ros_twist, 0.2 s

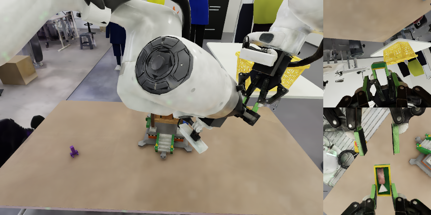R 342 -238 278, -25 28 -93, 75 66 0, 30. L 288 -180 309, 58 -59 -57, 76 64 10, 46. Camera -101 18 577, 82 1 -57, 3 -100 2

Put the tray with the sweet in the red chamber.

right_twist: {linear: {x: 0.000, y: 0.000, z: 0.000}, angular: {x: 0.00, y: 0.00, z: 0.00}}
right_gripper: {position: 0.000}
left_twist: {linear: {x: 0.031, y: -0.036, z: -0.035}, angular: {x: 0.02, y: 0.02, z: 0.00}}
left_gripper: {position: 0.046}
